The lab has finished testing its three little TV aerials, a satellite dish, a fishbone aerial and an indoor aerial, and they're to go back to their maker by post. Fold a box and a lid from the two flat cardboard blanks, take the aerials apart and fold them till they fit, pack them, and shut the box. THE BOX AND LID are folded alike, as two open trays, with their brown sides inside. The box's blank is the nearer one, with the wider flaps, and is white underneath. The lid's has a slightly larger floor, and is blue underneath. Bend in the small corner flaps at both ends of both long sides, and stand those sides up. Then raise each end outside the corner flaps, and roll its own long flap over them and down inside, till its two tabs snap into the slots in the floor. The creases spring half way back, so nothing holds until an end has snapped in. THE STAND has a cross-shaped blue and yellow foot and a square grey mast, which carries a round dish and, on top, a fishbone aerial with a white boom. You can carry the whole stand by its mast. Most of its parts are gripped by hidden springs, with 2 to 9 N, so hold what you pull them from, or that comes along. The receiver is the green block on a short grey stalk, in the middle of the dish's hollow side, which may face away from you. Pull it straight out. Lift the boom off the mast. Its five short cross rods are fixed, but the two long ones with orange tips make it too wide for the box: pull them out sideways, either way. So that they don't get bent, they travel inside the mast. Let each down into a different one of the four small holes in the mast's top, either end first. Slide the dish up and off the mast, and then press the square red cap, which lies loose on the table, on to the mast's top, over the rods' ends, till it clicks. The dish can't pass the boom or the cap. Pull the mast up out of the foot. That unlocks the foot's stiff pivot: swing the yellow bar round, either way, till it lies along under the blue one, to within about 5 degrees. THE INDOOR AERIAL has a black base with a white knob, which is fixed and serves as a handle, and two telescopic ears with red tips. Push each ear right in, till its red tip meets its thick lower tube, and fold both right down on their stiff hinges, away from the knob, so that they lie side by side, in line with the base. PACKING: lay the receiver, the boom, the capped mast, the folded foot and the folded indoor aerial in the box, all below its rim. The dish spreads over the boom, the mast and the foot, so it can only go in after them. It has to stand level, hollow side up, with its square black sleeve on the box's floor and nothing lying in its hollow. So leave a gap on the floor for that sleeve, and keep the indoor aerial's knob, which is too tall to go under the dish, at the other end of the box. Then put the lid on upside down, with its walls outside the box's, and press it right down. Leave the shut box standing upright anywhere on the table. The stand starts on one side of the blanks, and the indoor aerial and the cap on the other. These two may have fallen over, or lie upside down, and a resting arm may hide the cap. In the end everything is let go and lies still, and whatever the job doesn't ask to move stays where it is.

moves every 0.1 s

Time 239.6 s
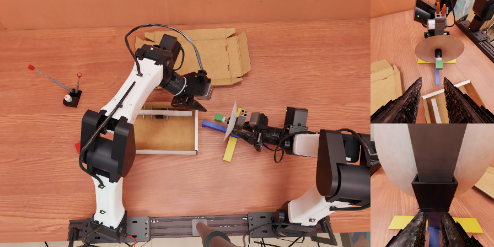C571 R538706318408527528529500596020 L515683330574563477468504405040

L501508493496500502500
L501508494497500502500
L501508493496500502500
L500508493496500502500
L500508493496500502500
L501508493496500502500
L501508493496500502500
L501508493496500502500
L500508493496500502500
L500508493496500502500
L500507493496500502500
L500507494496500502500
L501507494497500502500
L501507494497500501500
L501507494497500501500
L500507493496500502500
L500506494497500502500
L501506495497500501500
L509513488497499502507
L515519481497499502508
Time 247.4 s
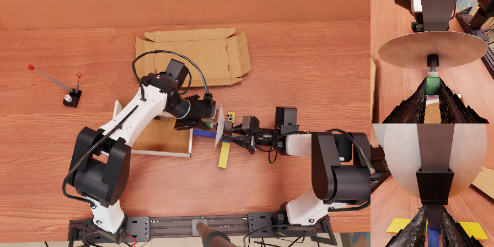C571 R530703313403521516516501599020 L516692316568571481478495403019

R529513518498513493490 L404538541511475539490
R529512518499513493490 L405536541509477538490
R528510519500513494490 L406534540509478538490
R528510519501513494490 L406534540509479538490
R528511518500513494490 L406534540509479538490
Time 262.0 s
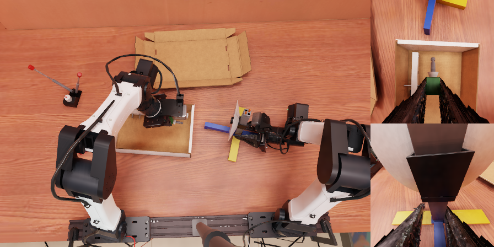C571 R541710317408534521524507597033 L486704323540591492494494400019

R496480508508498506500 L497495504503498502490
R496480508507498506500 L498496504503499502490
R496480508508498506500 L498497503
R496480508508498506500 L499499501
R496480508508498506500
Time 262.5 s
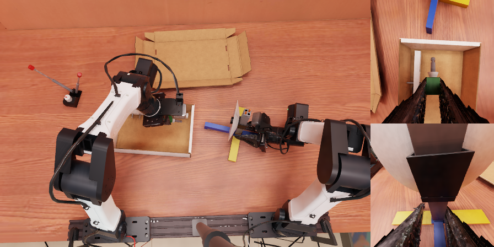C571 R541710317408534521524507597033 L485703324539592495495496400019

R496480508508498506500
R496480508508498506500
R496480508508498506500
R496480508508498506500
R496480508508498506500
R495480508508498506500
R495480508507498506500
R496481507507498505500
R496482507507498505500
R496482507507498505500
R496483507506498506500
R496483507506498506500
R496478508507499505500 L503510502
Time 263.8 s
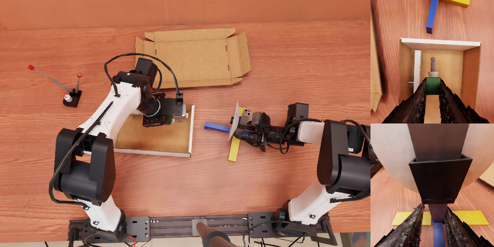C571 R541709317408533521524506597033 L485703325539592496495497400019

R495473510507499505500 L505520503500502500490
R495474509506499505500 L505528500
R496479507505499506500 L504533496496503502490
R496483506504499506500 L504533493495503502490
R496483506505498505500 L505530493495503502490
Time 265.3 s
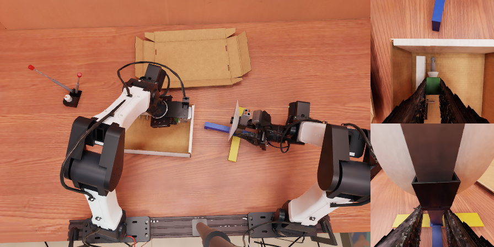C571 R541707318408533522525505597033 L489714328539592499493502400019

R496483506505498505500 L501515492495501501490
R496483507506498505500 L501515492495501501490
R496483507506498505500 L501515492495501501490
R496483507506498505500 L501515492495501501490
R496483507506498505500 L501515492495501501490
R496483507506498505500 L501515493495501501490
R496483506506498505500 L501512494496501501490
R496483506505498505500 L502506496
R496483506505498505500 L502503497
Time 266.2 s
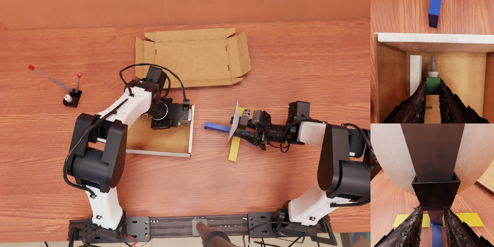C571 R541707318408533522525505597033 L489717327538592496493498400019

R496483507506498505500 L502503497
R497483507506498505500 L501503498
R496483507506498505500 L501503498
R496483507506498505500 L501503498
R497483507506498505500 L501503498
R496483507506498505500 L501503498
R497483508507498505500 L501503498
R497483507506498505500 L501502498
R497483507506498505500
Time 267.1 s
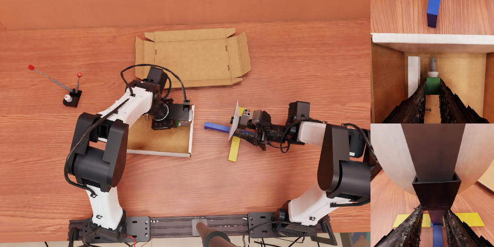C571 R541707317408533521525506597033 L490718326538592495492498400019

R497483508507498505500
R497483508507498505500
R497483508507498505500
R497483508507498505500
R502483508507498506506 L502501499
R507483507507498507506 L504501499
R511483508509498508509 L506501499
R514486510511499508507 L507501500
R510487511513499507500 L505501501500499500505
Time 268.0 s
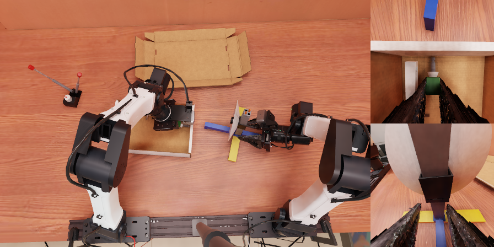C571 R543705316407531519523510597045 L492718325538592494492497400019

R506487512513500505500 L502500502
R503488511511500505500 L501499503
R502488510508501505500 L500499503
R502488510507501506500 L500499503
R502488510506501506500 L500499503501500500514
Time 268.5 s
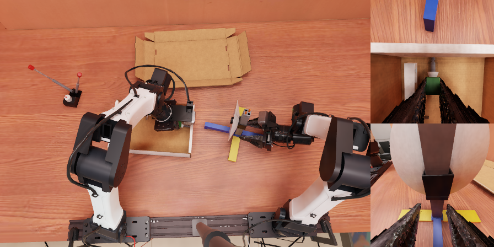C571 R544705316406530519521505598045 L492718325538592494492496400022

R502488510506501506500 L500499503501500500508
R502489510505501506500 L500499503
R502489510505502506500 L500499504
R502489510505502505500 L500499503
R502489509504502506500 L500499503
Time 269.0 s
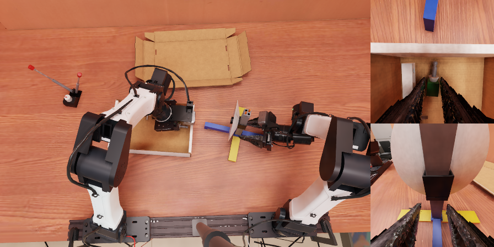C571 R544705316406530519521504598045 L492718325537592493492496400028

R502489509504502506500 L500499503
R502489509504502506500 L500486507505499499500
R502489509504502506500 L499473511508499498500
R502489509504502506500 L499461515512498497500
R502489509504502506500 L498449519515498497500
R502489509504502506500 L500445518514498493500
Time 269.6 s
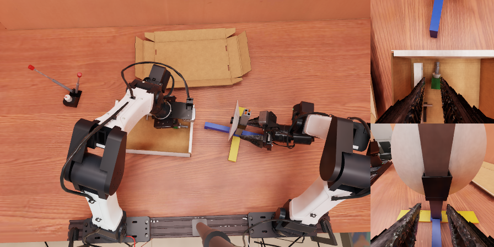C571 R544705317406529519521503598045 L493712327539592499492503400028

R502490508503501505500 L502446517511499490500
R501493506502501503500 L510448513504502480500
R501496504 L519446511498505470500
R500498501 L526445507495507463500
L530446505494509459500
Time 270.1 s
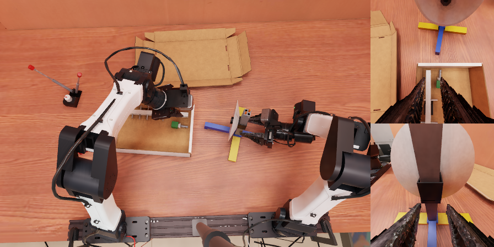C571 R544703319406525521522502597045 L497696330561579497492503400028

L531452501491510458505
L531452501491510457505
L531455502492509456505
L529457502493508455500
L533471501497505466500
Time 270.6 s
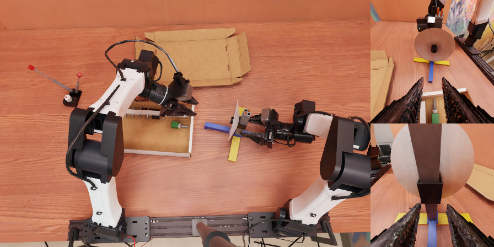C571 R544702319405525521522502597045 L508687328589541479480492402034

L538484501502503476500
L539497493499501486500
L537510483492501493500
L521504486489499497500
L508493491489499499500
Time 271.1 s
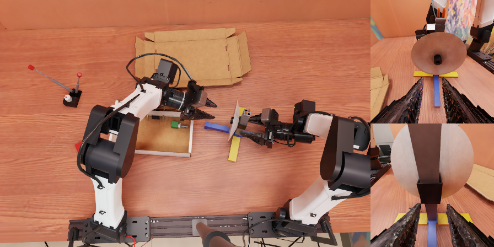C571 R544702319405525521522502597045 L522692327593528478477499403034

L500487497493499499500
L499486500498499498500
L499485501500500497500
L499486500
L499485500501500497500
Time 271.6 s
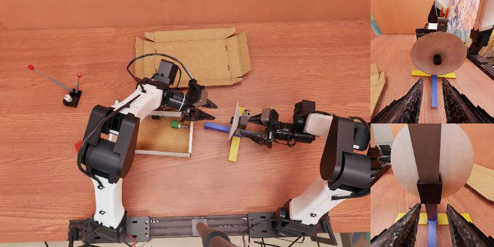C571 R544702319405525521522502597045 L522692327593528478478494403034

L499485501502500497500
L499486500501500497500
L499486500501500497500
L499486500501500497500
L499486500502500497500
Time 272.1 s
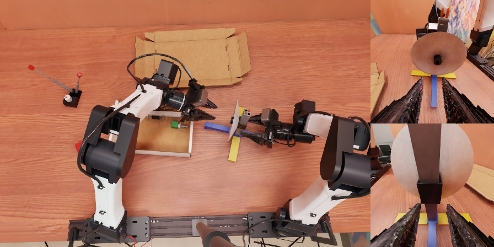C571 R544702319405525521522502597045 L522692327593528478479493403034

L499486500502500497500
L499486500502500497500
L499486500502500497500
L499486500502500497500
L499486499502501497500
L499485499502501497500
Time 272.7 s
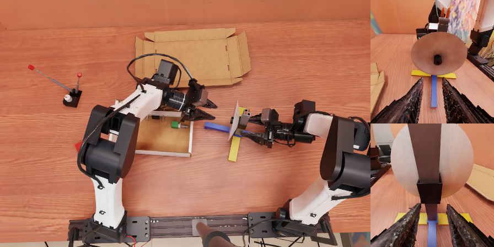C571 R544702319405525521522502597045 L522692327593528478479492403034

L499485500503501496500
L499485501504500496500
L499485501503500496500
L499485500502500497500
L499485500502501497500
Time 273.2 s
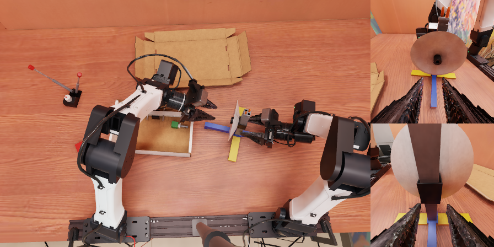C571 R544702319405525521522502597045 L522693326593528478479492403034

L499485500502501497500
L499484501504501496500
L500484503504500496500
L500484502504500496500
L510487497504500496500
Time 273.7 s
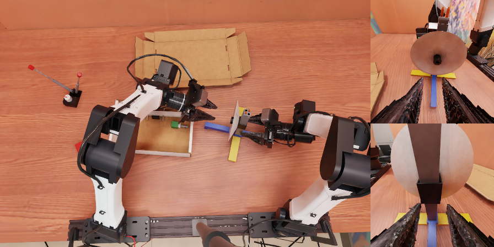C571 R544702319405525521522502597045 L522693327594528478479494402034

L518491493504500496500
L516490489
L515489489497500500506
L514488495499498500506
L514488496
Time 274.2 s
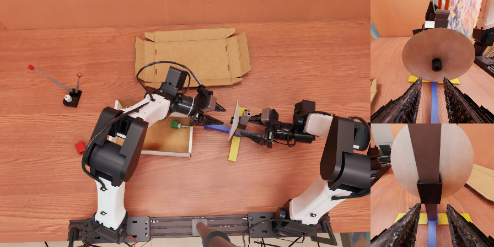C571 R544702319405525521522502597045 L529695324594526478478497403039

L510488496
L508488498
L507488500
L508488499
L508489498
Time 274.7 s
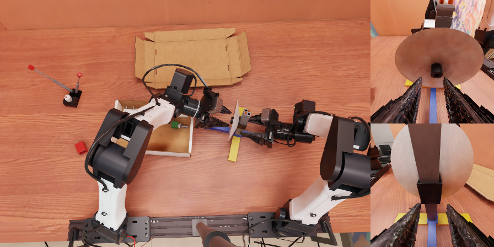C571 R544702319405525521522502597045 L533695322594526478478495403039

L508490499
L508491499
L505491500
L502492501
L500492502
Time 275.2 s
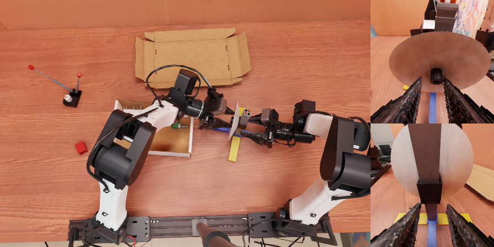C571 R544702319405525521522502597045 L536695322594526478479494402039

L500492502
L500491502
L500491502
L500492501
L500491501503500499500
L500491501
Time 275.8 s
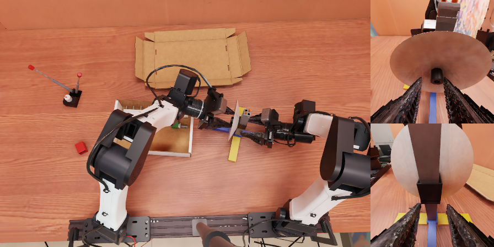C571 R544702319405525521522502597045 L536695322594526478479494402039

L500491501
L500491501503500499500
L500491501503500499500
L500491501503500499500
L500491501503500499500
L500491501503500499500
L500492501
L500492501
L500494501
L500496501
L500496501
L500496501
L500496501
L500496501
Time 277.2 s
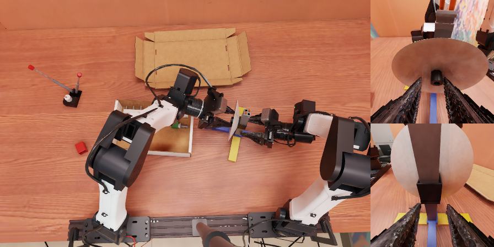C571 R544702319405525521522502597045 L536694322594526479479496402039

L500497501
L500497501
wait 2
L502499498
L503499496
L504500494
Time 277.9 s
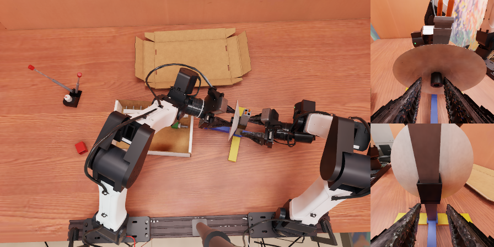C571 R544702319405525521522502597045 L536693322594526479479498402039

L502501495
L501503496
L500503498498499500461
L500503498498499500461
L500503498497499501481
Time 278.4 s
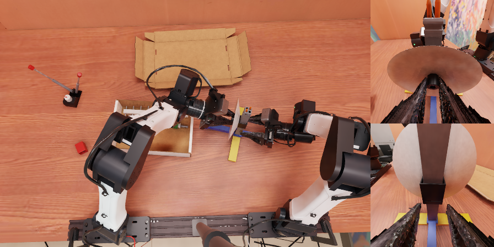C571 R544702319405525521522502597045 L537692321594526479479499402021

L500503498497500501480
L500502498498500501480
L500503498
L500503499
L500503499
L500503499
L500502499
L500502499
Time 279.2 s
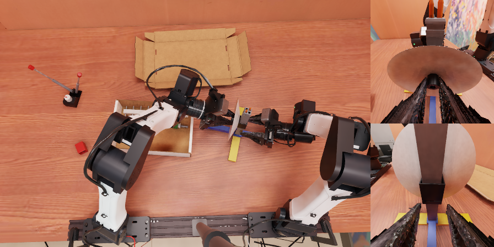C571 R544702319405525521522502597045 L537692321594526479479498402021

L500502499
L500502499
L500503499
L500503499
L500502499
L500502499
L500502499
L500502499
L500502499
L500502499
L500502499
L500502499
L500502500
L500502500
hold
hold
L500502500
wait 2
L500493501
L499484502
L499475504
L500468507503500498490
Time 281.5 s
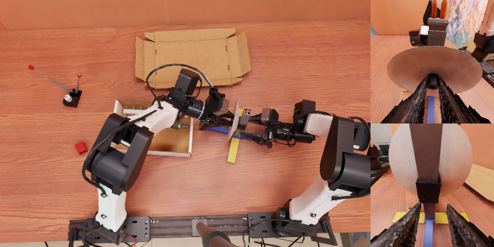C571 R544702319405525521522502597045 L536692320593528478479492403021

L500459509505500496490
L500452510506500495490
L501442510507501494490
L502434509508501493490
L502430508509502492490
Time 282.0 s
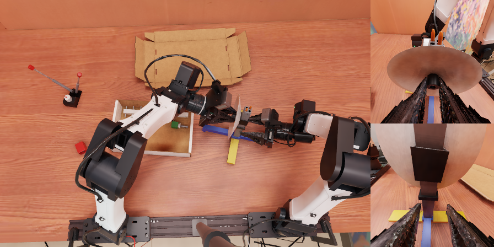C571 R544702319405525521522502597045 L536683321592531478481488403021

L502431507508502492490
L502432506508502492490
L501433505507502492490
L500433504507502492490
L500432504507502492490
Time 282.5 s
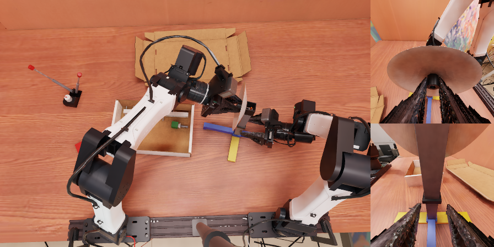C571 R544702319405525521522502597045 L537666322593531478481490402021

L499448503507502492490
L499463502506502493490
L498476501504502494490
L498478502504501495490
L498478502504501494490
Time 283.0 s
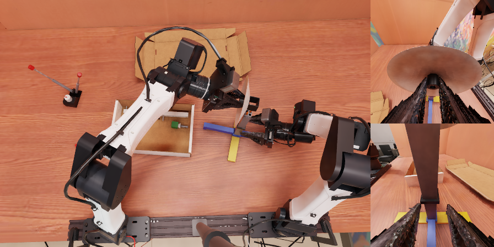C571 R544702319405525521522502597045 L537660322593530479480492402021

L498478502505501494490
L498478502505502495490
L498479501504502495490
L498479502505502494490
L498478503506502494490
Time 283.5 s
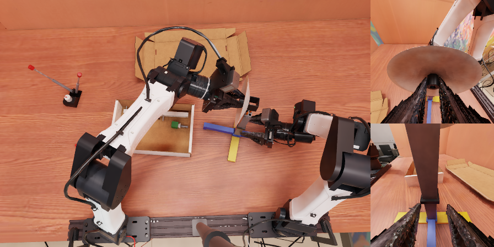C571 R544702319405525521523502597045 L537660322593530478480490402021

L499479502506502494490
L499479502506502494490
L498479503506502494490
L498479502506502494490
L498479502506502494490
L498479502506502494490
L498479502506502494490
L499479502506502494490
L498480503506501495490
L498484502504501496490
L498487502504500497490
